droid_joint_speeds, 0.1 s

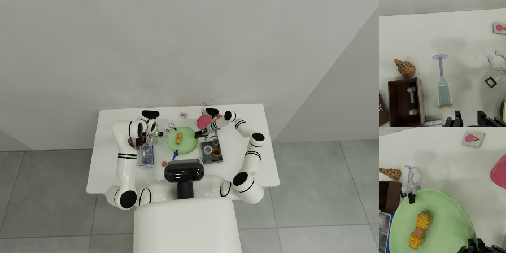R joints 54 87 46 45 -67 59 -3, 421 -95 114, 7 56 -82, 15 -82 -55, 5. L joints -111 -83 40 -76 16 -19 -17, 435 151 152, 26 -3 -96, -14 -99 -1, 28. Camera -187 -10 1438, 46 -3 -89, -9 -100 -1

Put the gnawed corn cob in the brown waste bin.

[0.00, 0.00, 0.00, 0.00, 0.00, 0.00, 0.00, 1.00, -0.44, -0.11, -0.24, 0.30, -0.08, -0.70, -0.04, 0.56]
